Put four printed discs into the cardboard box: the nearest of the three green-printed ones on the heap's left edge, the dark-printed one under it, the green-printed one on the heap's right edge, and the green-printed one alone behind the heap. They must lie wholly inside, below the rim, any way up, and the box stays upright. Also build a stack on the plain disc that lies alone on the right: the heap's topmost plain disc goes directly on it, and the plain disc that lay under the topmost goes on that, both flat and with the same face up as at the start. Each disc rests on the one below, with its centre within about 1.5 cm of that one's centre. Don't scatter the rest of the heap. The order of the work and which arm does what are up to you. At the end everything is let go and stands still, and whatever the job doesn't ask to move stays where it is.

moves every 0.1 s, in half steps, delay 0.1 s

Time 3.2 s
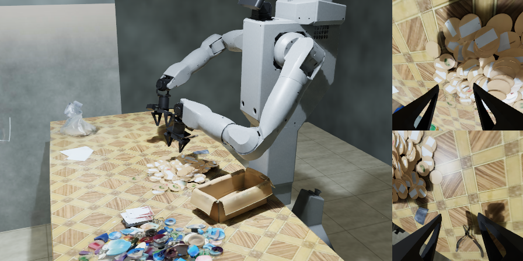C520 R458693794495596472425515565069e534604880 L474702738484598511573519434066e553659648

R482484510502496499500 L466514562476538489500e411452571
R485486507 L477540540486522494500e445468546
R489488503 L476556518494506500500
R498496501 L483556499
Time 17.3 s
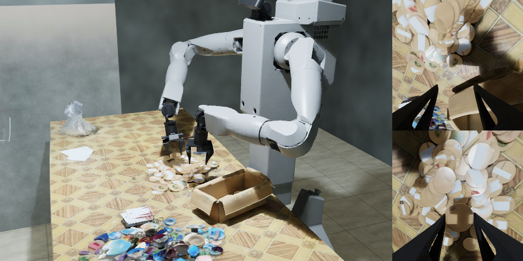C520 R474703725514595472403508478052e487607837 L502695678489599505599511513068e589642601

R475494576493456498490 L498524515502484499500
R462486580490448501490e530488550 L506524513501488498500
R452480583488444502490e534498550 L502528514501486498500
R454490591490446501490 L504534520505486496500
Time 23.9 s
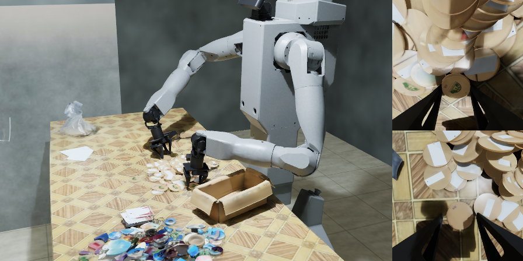C520 R465721759535592480449500414065e501621849 L499723680489599506596509527052e606675639

L494436475
R500482500 L499410484496520501490
R500462500 L501392498494540502490
R506432484498496501500 L504384493492550502490e452440408
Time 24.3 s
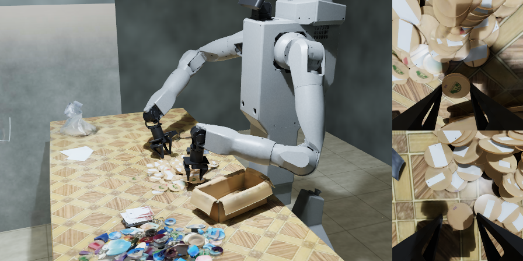C520 R466719759536591481450501413065e501620850 L499709677491599506599508515052e603671632

R505410475499494502500 L512388490494552500490e451428400
R522420433495468512500 L529410450491558498490e481414387
R541442400495444518500 L537426416490562501490
R560462371494434521500e460532429 L548464389490556501490e545402384
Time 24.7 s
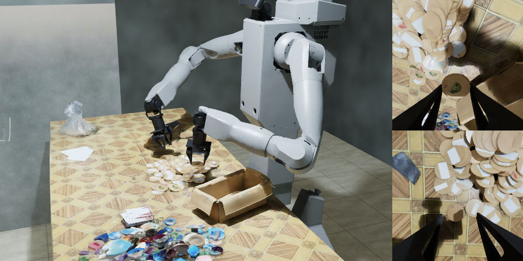C520 R468704751531594487467498406065e499618847 L504693675494600507597508476052e600660617

R574470357493434519500e460544414 L558496387491550498490e561398390
R577480366495434518500 L559508384491548497490e568394398
R572478370494434516500 L563510375491550497490e574390407
R563484383496438516500 L565510368491552497490e579386416
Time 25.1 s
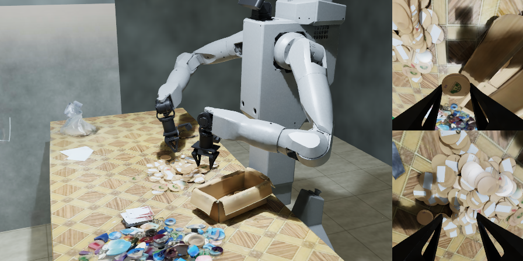C520 R482701726523597497513494401065e491624832 L512694659496600505587506451052e608645601

R549488393495444518500 L567510369493554498490e582386425
R536520431497468509500 L568512371493552496490e581390436
R526548461499490502500e510542464 L569512375493550496490e578396445
R515558493e519542488 L561510398494540495490e564416462
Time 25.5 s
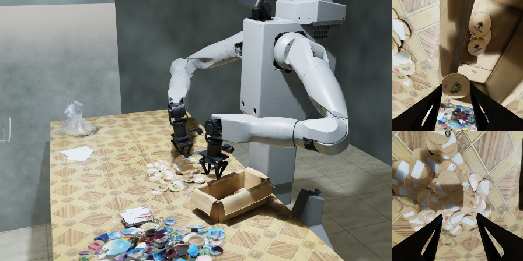C520 R489701710514599498538493408065e487629818 L521695641497600503568505427052e619631591

R516554506 L549510420494528495490e549436475
R513526502 L527506457495512497490
R501506498 L506500486
R496496495
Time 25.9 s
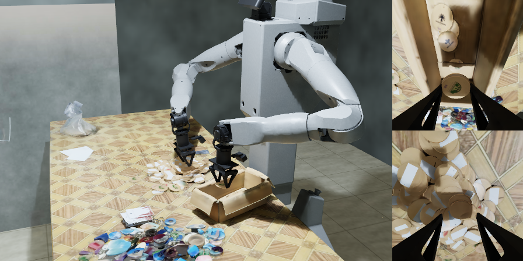C520 R492710712516599502537496407065e490634817 L528697631500600501559501419052e626622587

R497496497
R499498496
R499498496
R499508496 L498512499
R501518496 L496526499
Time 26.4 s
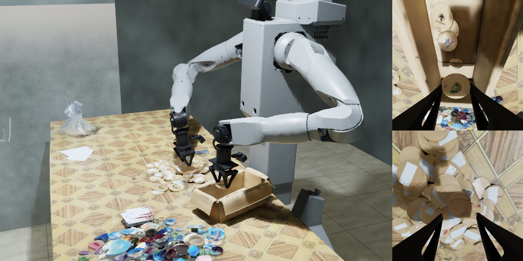C520 R491710712516599501537495407065e490634817 L527697631499600501559501419052e625623588

R501524498 L495552504
R504522499 L497572503
R506518500 L501582504
R506512500 L504580505
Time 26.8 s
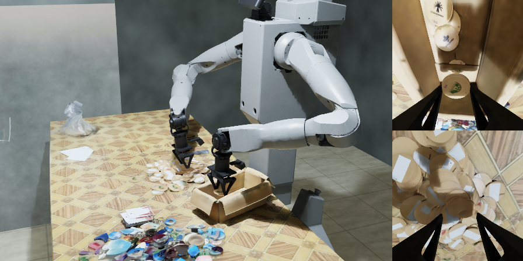C520 R490713711515599500537495407065e490635816 L526708631498600501558502419052e624627590

R504506501 L503562503
R504502499e509512502 L503546503
R504502501e509510503 L501522502
R507506504 L500508500
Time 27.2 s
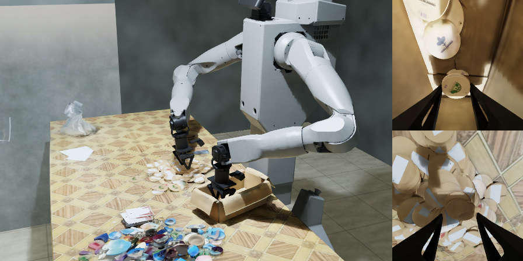C520 R491713710515599500537494407065e491636816 L526717631499600501559502419052e624632592

R503504503
hold
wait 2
R502508501 L500506500
R503516503 L500510500
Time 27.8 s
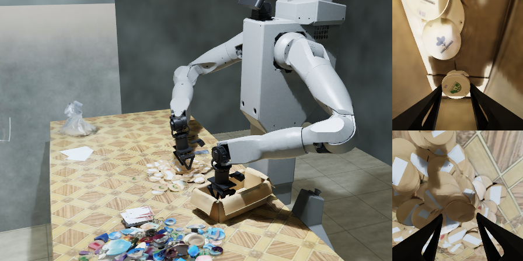C520 R491714711515599500537494407065e491637816 L526718631499600501559502419052e624632592

R505520503 L501512502
R504520501 L501510504
R506512500499500498496 L501506504500500500514
R504506499 L501504502500500500512
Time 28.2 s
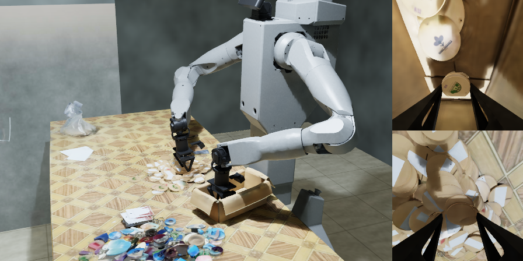C520 R491717711515599500537495407064e492638816 L526720631499600501559502419053e624633593

R502502499500500500480 L501502502500500500510
R502502499500500500483
R502502499500500500491
R502502499500500500493
